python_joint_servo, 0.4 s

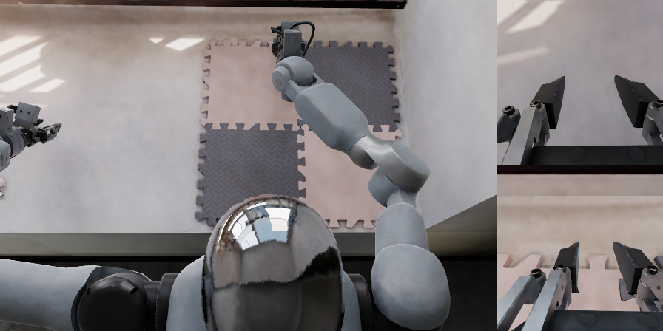R joints -10 78 -33 53 70 -20 36, 788 -85 65, 80 -1 -60, -1 -100 1, 36. L joints 139 9 -68 -78 -82 9 14, 499 575 66, 60 -10 -79, -22 -98 -4, 53. Camera -20 21 1234, 32 0 -95, 1 -100 0
right.servo_j([-0.178, 1.354, -0.574, 0.924, 1.215, -0.343, 0.627])
right.gripper.move(0.036)
left.servo_j([2.427, 0.159, -1.187, -1.365, -1.438, 0.152, 0.247])
left.gripper.move(0.053)

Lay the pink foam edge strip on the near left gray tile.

right.servo_j([-0.176, 1.352, -0.581, 0.923, 1.225, -0.339, 0.628])
right.gripper.move(0.037)
left.servo_j([2.472, 0.116, -1.203, -1.263, -1.703, 0.169, 0.086])
left.gripper.move(0.054)
